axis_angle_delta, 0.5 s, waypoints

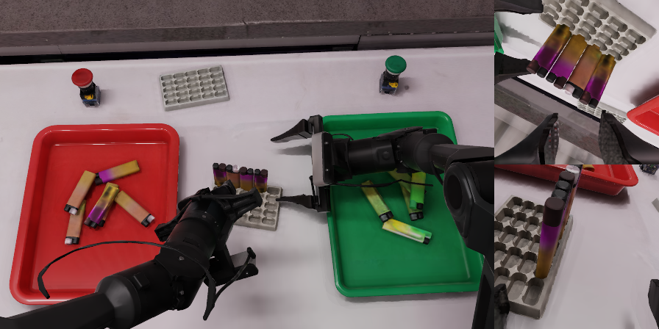R 386 -80 33, 12 88 -46, 97 0 24, 100. L 308 23 126, 72 -23 -65, -11 89 -44, 30. Camera -2 0 871, 43 -2 -90, -6 -100 0

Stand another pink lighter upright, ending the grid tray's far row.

right position: -0.1 -0.3 -0.5; rotation: -0.96 0.27 -0.01 1.4; gripper: 10.0
left position: 0.0 8.4 -0.6; rotation: -0.72 0.34 0.61 37.2; gripper: 2.9
